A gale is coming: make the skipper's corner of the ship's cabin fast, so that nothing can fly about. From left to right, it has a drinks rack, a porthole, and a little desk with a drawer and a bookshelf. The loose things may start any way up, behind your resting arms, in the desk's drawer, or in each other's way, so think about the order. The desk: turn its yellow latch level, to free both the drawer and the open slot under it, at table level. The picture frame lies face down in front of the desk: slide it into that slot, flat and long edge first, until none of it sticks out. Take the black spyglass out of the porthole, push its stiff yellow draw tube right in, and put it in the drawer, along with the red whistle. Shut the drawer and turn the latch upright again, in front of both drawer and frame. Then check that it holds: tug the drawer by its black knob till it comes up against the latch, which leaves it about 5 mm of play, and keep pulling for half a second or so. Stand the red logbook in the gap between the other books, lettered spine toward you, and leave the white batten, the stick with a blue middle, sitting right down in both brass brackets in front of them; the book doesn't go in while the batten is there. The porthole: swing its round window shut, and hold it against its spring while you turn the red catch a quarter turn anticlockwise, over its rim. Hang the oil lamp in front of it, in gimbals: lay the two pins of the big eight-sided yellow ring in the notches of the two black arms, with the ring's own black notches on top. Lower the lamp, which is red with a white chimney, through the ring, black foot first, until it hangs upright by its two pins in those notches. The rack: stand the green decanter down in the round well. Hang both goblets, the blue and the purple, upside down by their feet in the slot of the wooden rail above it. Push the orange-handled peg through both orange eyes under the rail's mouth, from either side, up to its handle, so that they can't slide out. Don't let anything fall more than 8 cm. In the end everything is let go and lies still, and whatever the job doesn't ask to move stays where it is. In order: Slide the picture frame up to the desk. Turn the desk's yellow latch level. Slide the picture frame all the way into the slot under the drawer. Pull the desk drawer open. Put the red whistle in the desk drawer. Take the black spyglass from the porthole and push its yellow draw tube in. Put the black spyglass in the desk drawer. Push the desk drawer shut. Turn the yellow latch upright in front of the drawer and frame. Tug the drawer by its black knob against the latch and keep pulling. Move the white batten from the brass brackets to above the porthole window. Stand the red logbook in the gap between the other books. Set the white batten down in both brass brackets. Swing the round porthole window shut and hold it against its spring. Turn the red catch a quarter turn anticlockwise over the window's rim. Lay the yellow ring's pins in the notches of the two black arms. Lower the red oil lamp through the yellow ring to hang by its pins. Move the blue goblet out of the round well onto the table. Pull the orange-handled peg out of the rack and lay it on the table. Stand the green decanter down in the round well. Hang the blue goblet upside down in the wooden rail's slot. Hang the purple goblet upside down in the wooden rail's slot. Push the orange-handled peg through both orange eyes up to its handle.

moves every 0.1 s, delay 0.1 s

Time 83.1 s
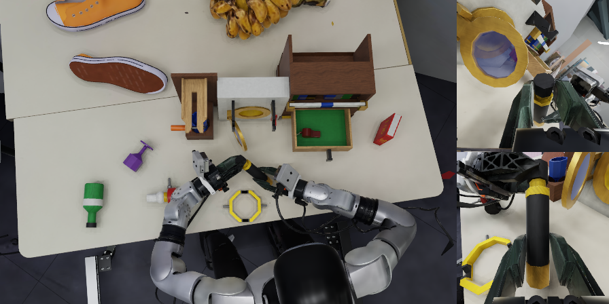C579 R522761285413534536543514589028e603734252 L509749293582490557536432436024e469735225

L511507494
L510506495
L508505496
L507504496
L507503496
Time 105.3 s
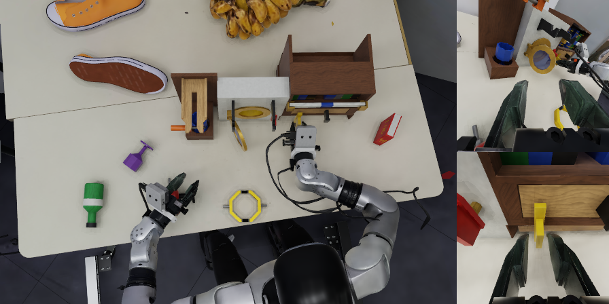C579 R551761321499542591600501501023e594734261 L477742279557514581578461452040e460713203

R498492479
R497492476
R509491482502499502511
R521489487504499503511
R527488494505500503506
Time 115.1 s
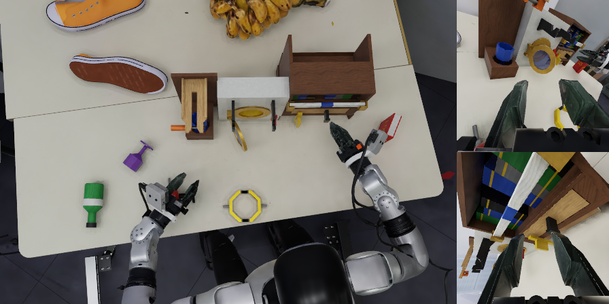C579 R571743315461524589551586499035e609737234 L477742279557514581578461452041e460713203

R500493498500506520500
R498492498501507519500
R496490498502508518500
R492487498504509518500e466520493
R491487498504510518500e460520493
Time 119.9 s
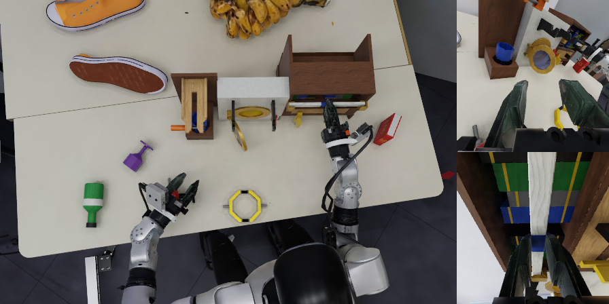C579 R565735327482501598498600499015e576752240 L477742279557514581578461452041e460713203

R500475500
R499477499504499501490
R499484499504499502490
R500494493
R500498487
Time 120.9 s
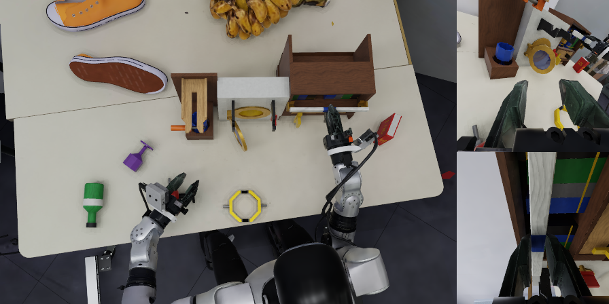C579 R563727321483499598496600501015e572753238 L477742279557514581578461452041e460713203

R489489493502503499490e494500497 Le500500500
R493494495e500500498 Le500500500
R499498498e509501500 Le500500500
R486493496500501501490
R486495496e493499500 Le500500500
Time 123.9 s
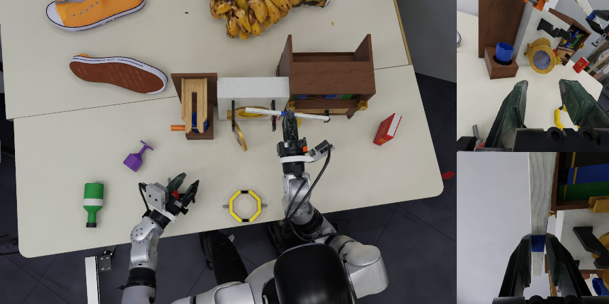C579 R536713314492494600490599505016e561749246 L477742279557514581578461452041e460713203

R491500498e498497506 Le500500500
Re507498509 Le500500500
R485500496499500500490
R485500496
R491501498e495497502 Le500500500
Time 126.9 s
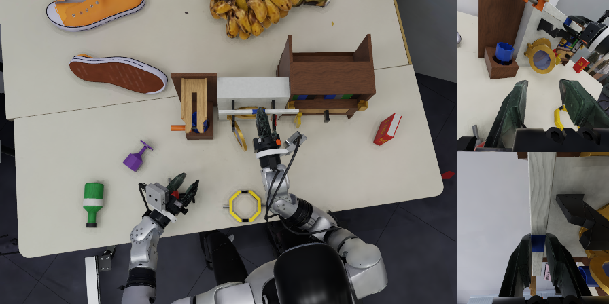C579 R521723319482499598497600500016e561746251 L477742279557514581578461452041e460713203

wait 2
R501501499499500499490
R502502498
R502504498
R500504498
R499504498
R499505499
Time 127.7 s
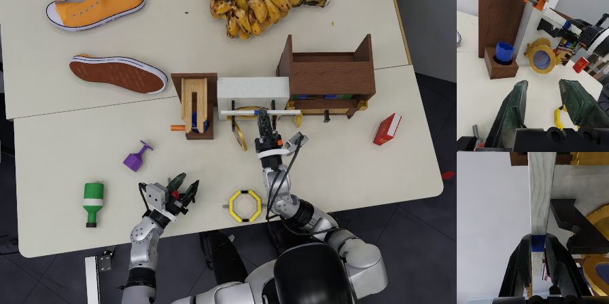C579 R522725319483500598498600499016e561747250 L477742279557514581578461452041e460713203

R498505499
R498502499
R498501499500499500516
R498500499500499500516
R498500499500499500513
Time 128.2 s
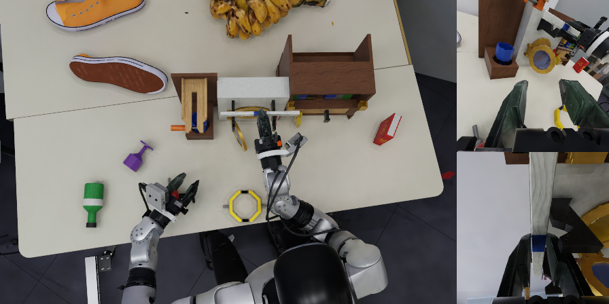C579 R522727319482500598498600499023e562747249 L477742279557514581578461452041e460713203

hold
hold
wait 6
R502500491
R503500483
R505498476
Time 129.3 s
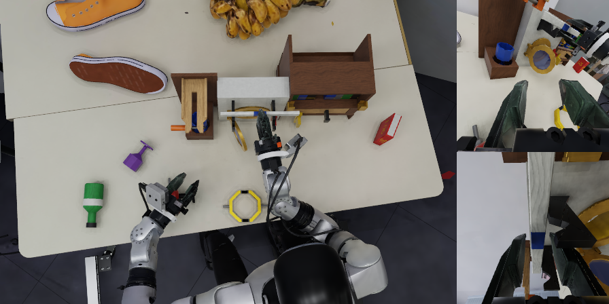C579 R522727317481501598498600498030e562748249 L477742279557514581578461452041e460713203

R505496474
R511501474498499493516
R516507475495499486516
R520510479494498481509
R520512482494498479500
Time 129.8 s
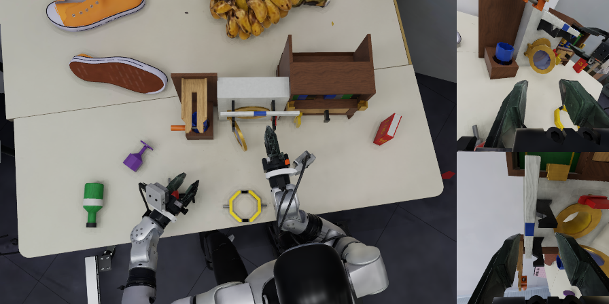C579 R527730306481508598508599494045e569751244 L477742279557514581578461452041e460713203

R523513487494498479500
R524514489494499479500
R527515491494499479500
R529515493494499478500
R531516495494500478500
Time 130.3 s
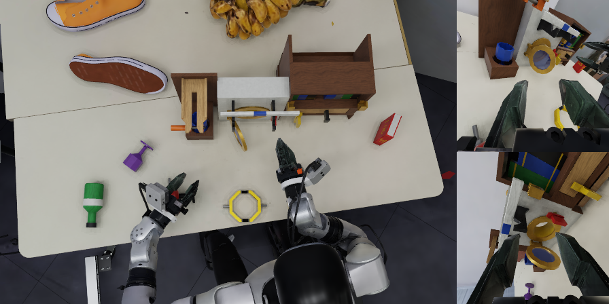C579 R537736301483523596541590486046e582751243 L477742279557514581578461452041e460713203

R531516495493500479500e526495492
R534517496494501479500e526494489
R537516498495501478500
R539515500496502478500
R540515500496503479500
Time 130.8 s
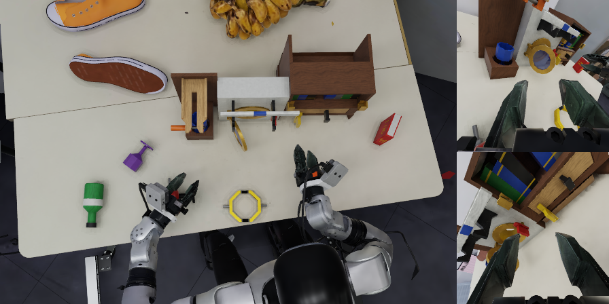C579 R552744299492535593569569480046e595747240 L477742279557514581578461452041e460713203

R527510501497502487500
R528508502498503487500
R533509502498503485500
R531508502498503486500
R531508503498504486500e512491489
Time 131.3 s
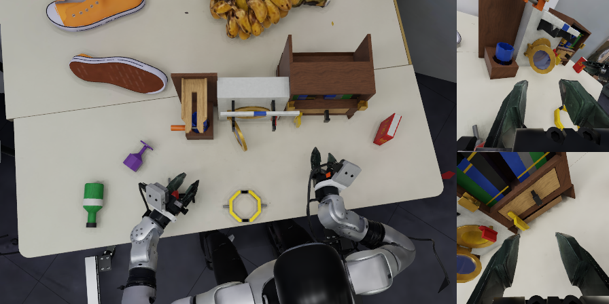C579 R565750298504540592584549475046e605741238 L477742279557514581578461452041e460713203

R536509504499505485500e512490488
R536508504499505485500
R538505505500506485500
R541506505500507484500
R540507504499507485500
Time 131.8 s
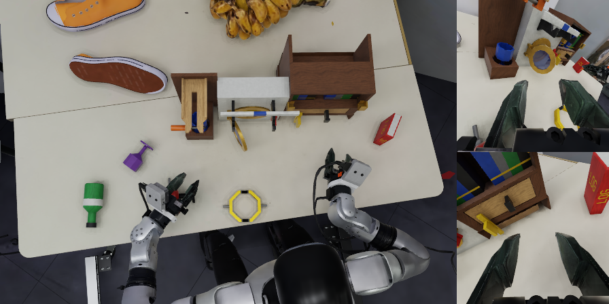C579 R577754299516541590591530470046e610736234 L477742279557514581578461452041e460713203

R541504505500508485500
R541502505501508486500
R540502504501508487500
R531499504502506490500
R526498505502506492500
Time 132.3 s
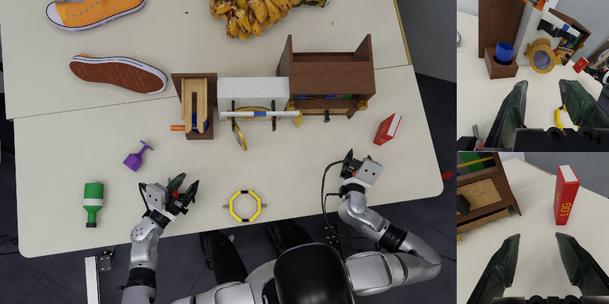C579 R592758299531539587592512462046e614731232 L477742279557514581578461452041e460713203

R524497506502506493500
R523498506502505494500
R521497506502505494500
R519496505502504495500
R518496504502504495500
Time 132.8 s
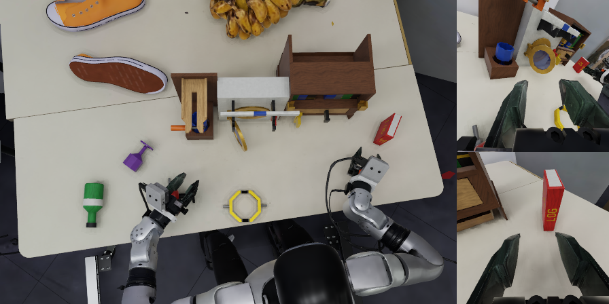C579 R598760301537537585591505458046e614730231 L477742279557514581578461452041e460713203

R517495504502504496500
R517496504502504496500
R516496504502504496500
R514496503501503496500
R511495503502503497500
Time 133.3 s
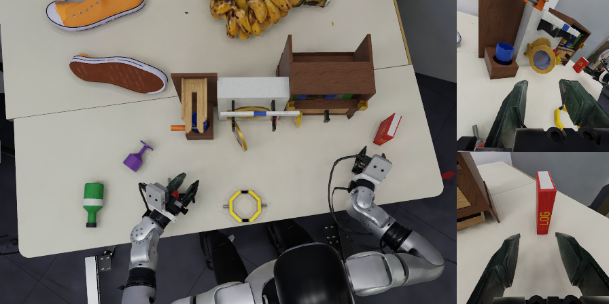C579 R602760301540536584590503456046e615730231 L477742279557514581578461452041e460713203

R509494503502502498500e499502497
R509495502502503498500
R509494502502502497500
R508494502502502497500
R506496501
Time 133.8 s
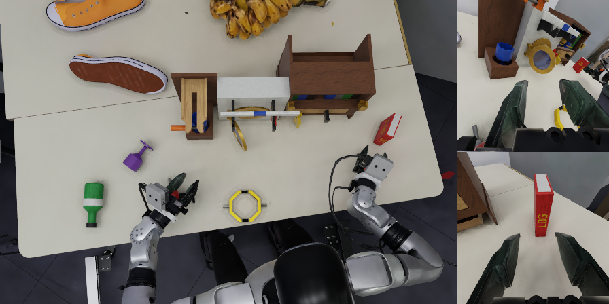C579 R603760302541535584589502455046e614730231 L477742279557514581578461452041e460713203

R504498501
R503499500
hold
hold
hold
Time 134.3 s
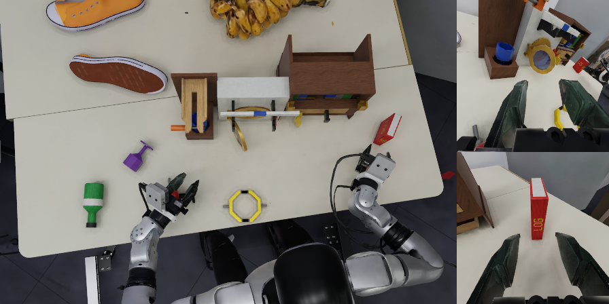C579 R604759302543533584589501454046e614730231 L477742279557514581578461452041e460713203

hold
R504504508500498500500
R507507515
R509508516500498500500
R508507514
R507507511
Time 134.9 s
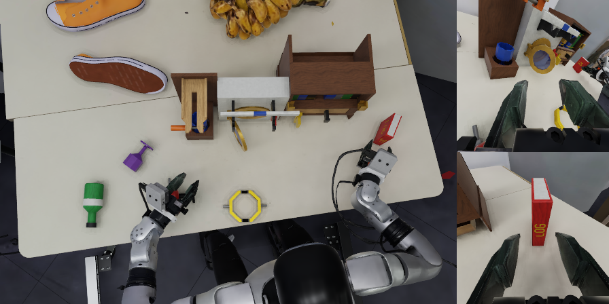C579 R606761306541533585590501456046e614731232 L477742279557514581578461452041e460713203

R506505511
R505505509
R503503506
R502503506
R502503506
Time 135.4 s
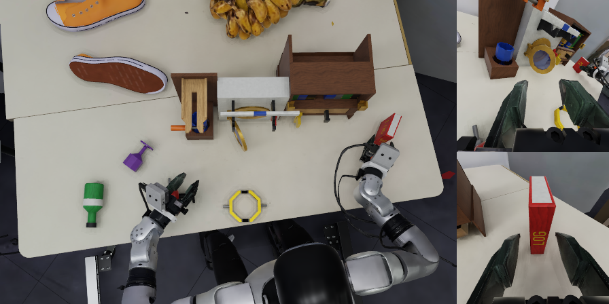C579 R609763310541533585590501456046e613732234 L477742279557514581578461452041e460713203

R503504508
R503503506
R501502504
R500501502
R499500501501499501462
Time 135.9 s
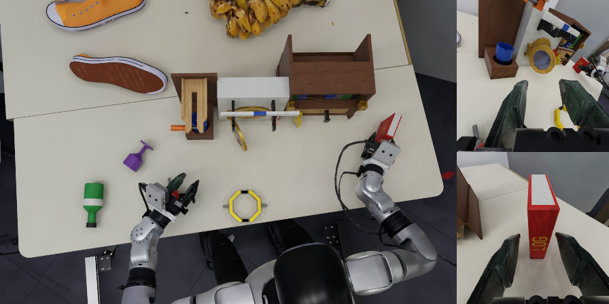C579 R610764312541533585590500456046e612732235 L477742279557514581578461452041e460713203

R499501501501499501461
R499500501501500501475
R500500501500500500486
R500500500500500500486
R500500500500500500486
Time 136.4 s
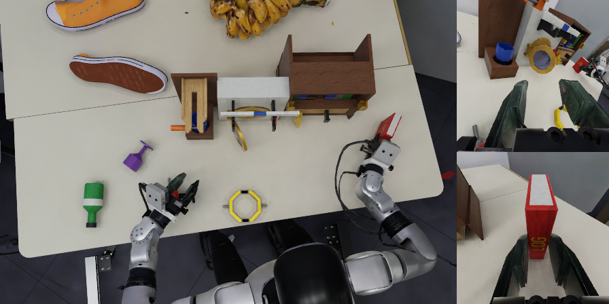C579 R610764312541533585590501456022e613732235 L477742279557514581578461452041e460713203

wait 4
R499489500
R499478500
R490468494502498497490
R482464488504496495490
R472468485504493495490
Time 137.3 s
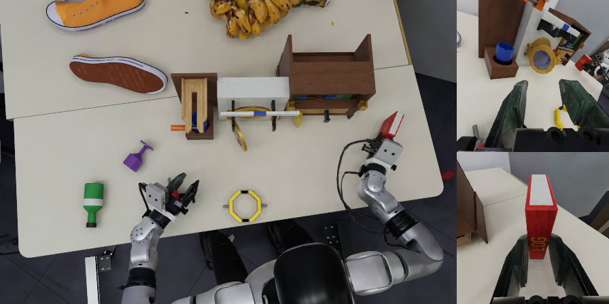C579 R608757311541532586591499458022e615728235 L477742279557514581578461452041e460713203

R467470487504492495490
R467475489503492496490
R465479491501492498490
R462480492500491499490
R464482493499491500490
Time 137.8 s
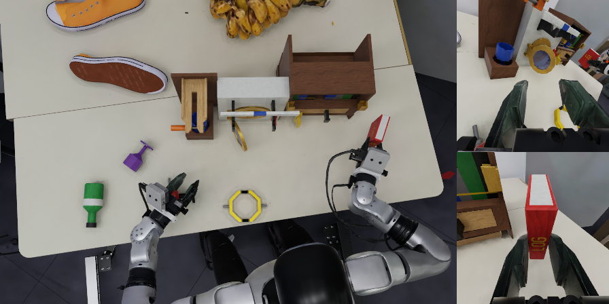C579 R595746306532527591595495468022e616725236 L477742279557514581578461452041e460713203

R464485494498491500490
R462486496497490501490
R463487497497490502490
R464490498495489503490
R467492500495490503490
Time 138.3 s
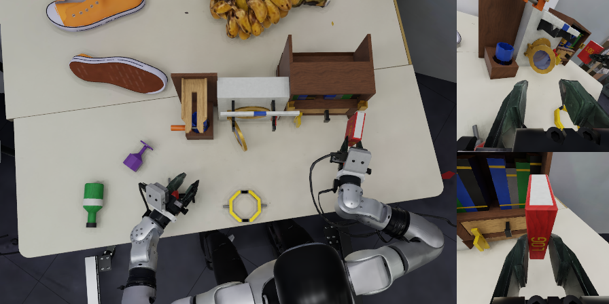C579 R579738305518529594598496482022e613726244 L477742279557514581578461452041e460713203

R470493502496490503490e488506518
R477496501496492502490
R483496504497494502490
R487495507499496502490
R490497508499497502490
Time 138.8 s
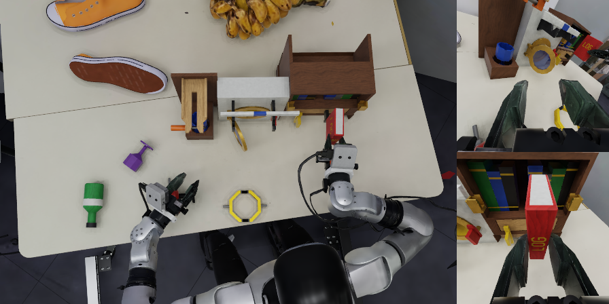C579 R567735306505534594600499495022e609727251 L477742279557514581578461452041e460713203

R491498506499497501490
R492498505499497501490
R492498505499497501490
R493497506499498502490
R493497506499498502490
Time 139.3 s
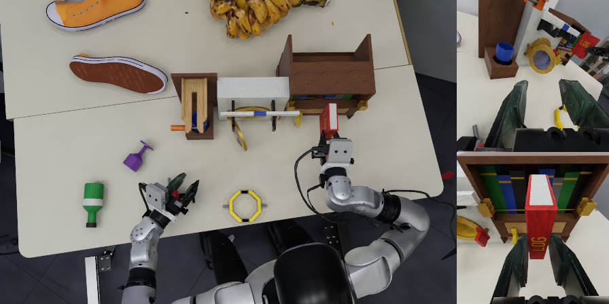C579 R564735308500536593600501500022e607727254 L477742279557514581578461452041e460713203

R495498504
R497499502
R498498501
R499497501
R499497501
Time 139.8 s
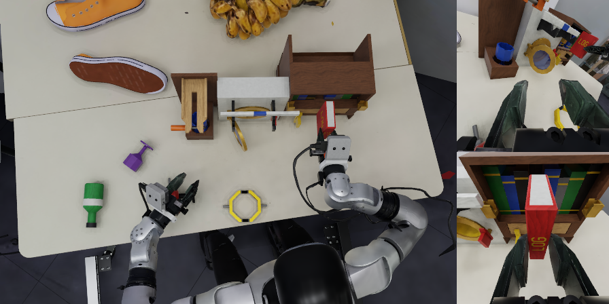C579 R562735309498537593600502501022e606727255 L477742279557514581578461452041e460713203

R499497501
R499498501
hold
hold
hold
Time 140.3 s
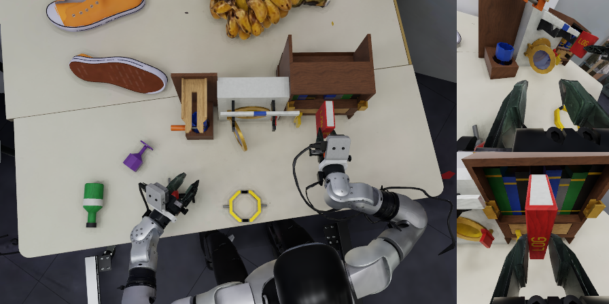C579 R562734310498537593600503502022e606727255 L477742279557514581578461452041e460713203

hold
R500500503502499500490
R501501506504499499490
R501501511503499499490
R501501513
R500502512
R501502508
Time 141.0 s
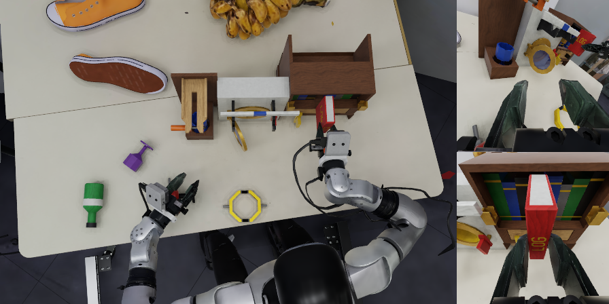C579 R562734313497534594600502503022e606727255 L477742279557514581578461452041e460713203

R501501507
R500500507
R500500508
R500501508
R500500508
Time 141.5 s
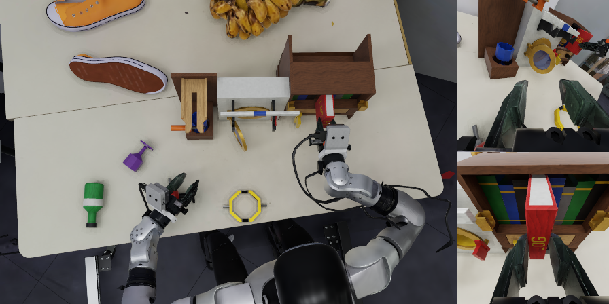C579 R562735317497534594600502503022e605726257 L477742279557514581578461452041e460713203

R500500505
R500500503
hold
hold
hold
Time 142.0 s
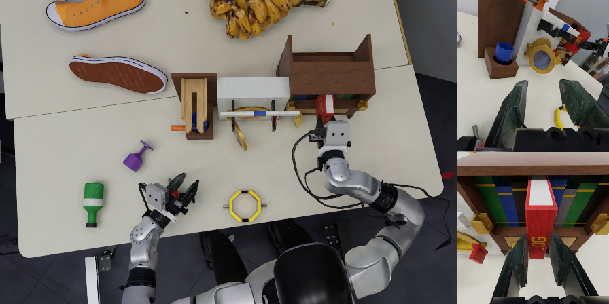C579 R562735318497534594600502502022e605726257 L477742279557514581578461452041e460713203

hold
R499499500501500501490
R498499500
R498500502
R499500503
R501500506
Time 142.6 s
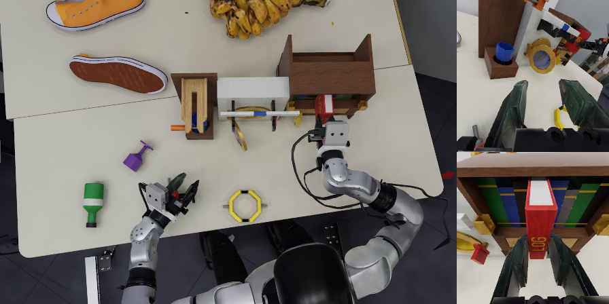C579 R562735319497534594600502503022e604727257 L477742279557514581578461452041e460713203

R501500507
R500500507
R500500507
R500501507
R500501508
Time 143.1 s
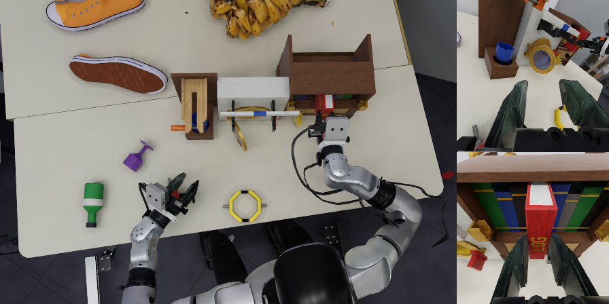C579 R562735322497534594600502502022e603726259 L477742279557514581578461452041e460713203

R500500509
R500500509
R500500508
R500500506
R500500507
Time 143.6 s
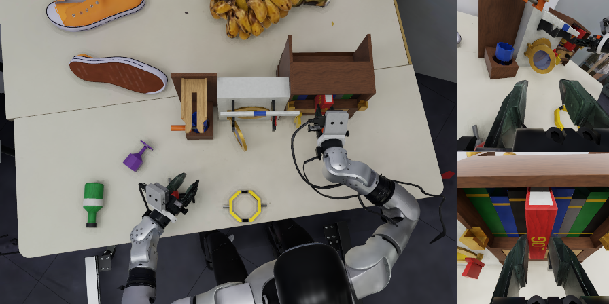C579 R562735325497534594600502502022e602726260 L477742279557514581578461452041e460713203

R500500508
R500500508
R500500508
R500500509
R500500509
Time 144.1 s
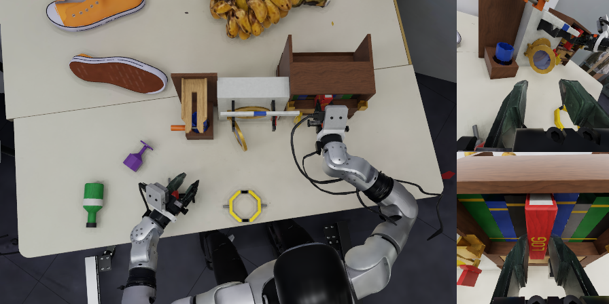C579 R562735328497534594600502503022e601726261 L477742279557514581578461452041e460713203

R500500506
R500500505
R499500506
R499499505
R500499503
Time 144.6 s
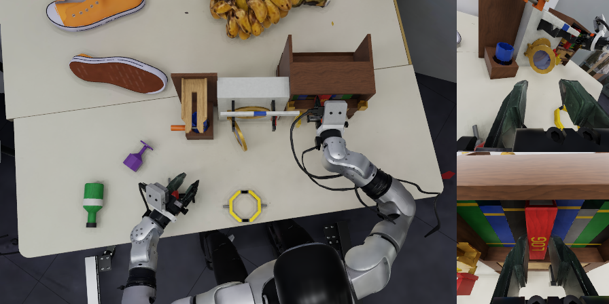C579 R562736331497534594600502502022e600725262 L477742279557514581578461452041e460713203

R499498501501500501514
R500500500500500500509
R500500500500500500505
hold
hold
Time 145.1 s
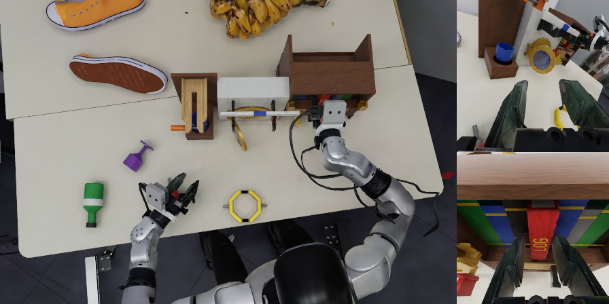C579 R561736331496534594600502503030e600726262 L477742279557514581578461452041e460713203

hold
R502497492
R502494485
R499493477
R497493475
R500491476506495500506
R503488477513491498506
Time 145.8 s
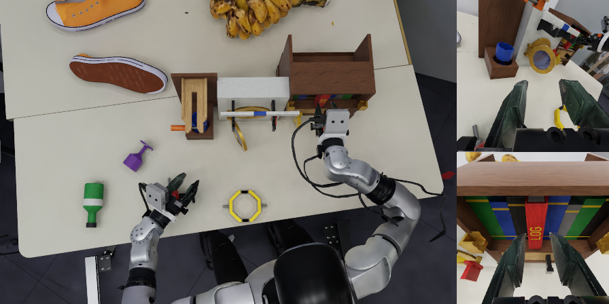C579 R563733324497533594600501503031e603725259 L477742279557514581578461452041e460713203

R503485481519489497500
R499481484522488498500
R498481487522489497500
R498482487522489496500
R497483488522489495500
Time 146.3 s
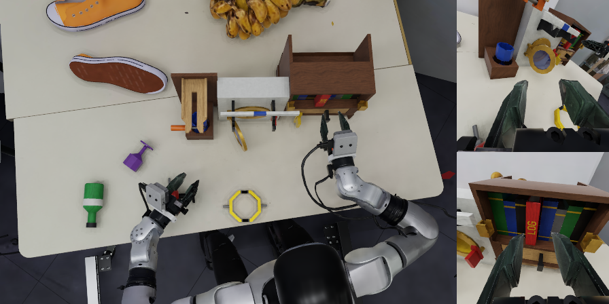C579 R565730317485509598599493516035e611725248 L477742279557514581578461452041e460713203

R497485488522489494500
R497486488522490493500
R497490488520491492500
R496492488520492491500
R495493488519492491500
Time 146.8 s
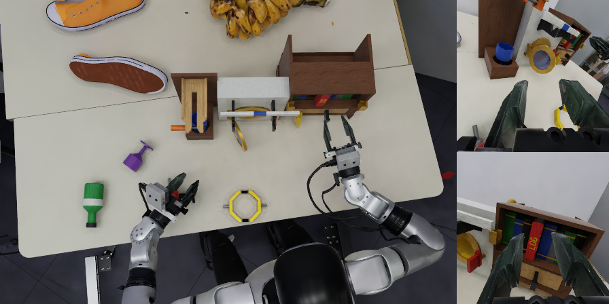C579 R565723313470479593594477525035e614726241 L477742279557514581578461452041e460713203

R494495488519493490500
R493497488518494489500
R492499488517495488500
R491499489517495487500
R489499489517496487500
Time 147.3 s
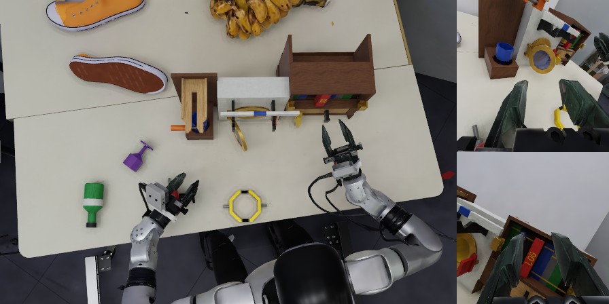C579 R562720308457459580586454523035e613728240 L477742279557514581578461452041e460713203

R487499490517497487500
R485501490516499486500
R484501491515500485500
R483503492514503484500
R482503493513504483500
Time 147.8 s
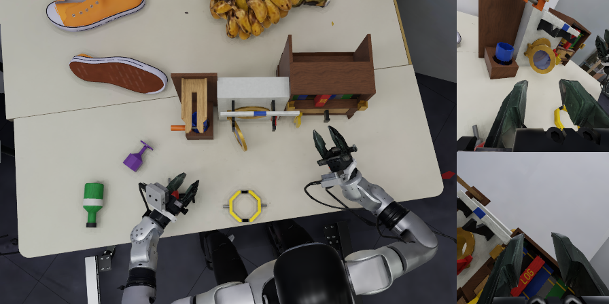C579 R556718305444450566573432510035e612730242 L477742279557514581578461452041e460713203

R478504493512506483500
R475503493512506483500e493510502
R473505495509509482500
R472506496508511482500
R470506497505513482500
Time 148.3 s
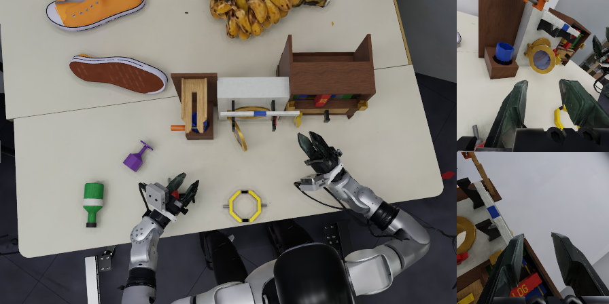C579 R545719302437453562552415489035e608733244 L477742279557514581578461452041e460713203

R469508498503514483500
R470510499499516483500
R470512500497517484500
R472512501494517486500
R474513502492517487500
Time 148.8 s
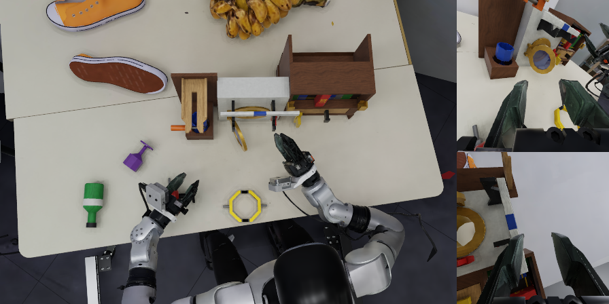C579 R531722302441468574526406479035e597741249 L477742279557514581578461452041e460713203

R485511501494512491500
R489512503493511493500
R489512503491510494500
R486509503491510495500
R492508501494507496500
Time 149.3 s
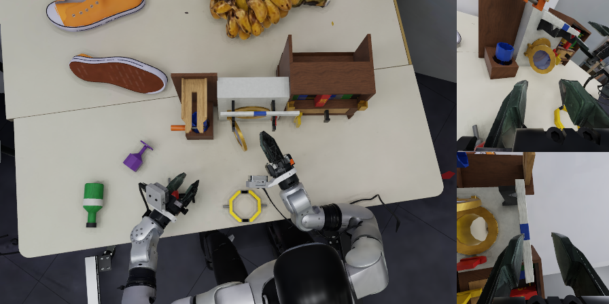C579 R522725304453483587510401486035e582745255 L477742279557514581578461452041e460713203

R495507502495505497500
R494506502495504497500
R493505503495504498500
R493505503495504498500
R493505503495503498500
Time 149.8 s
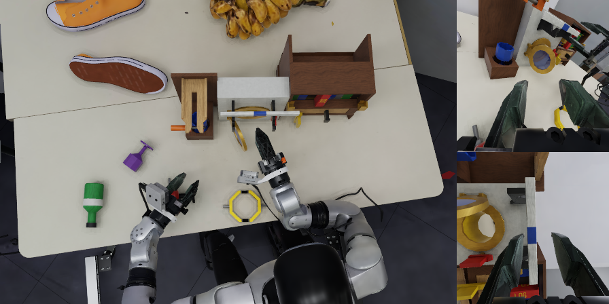C579 R520727306460492591504400493035e575744257 L477742279557514581578461452041e460713203

R493504503495503499500
R496503502497503499500
R497502500
R498501499
R498500497
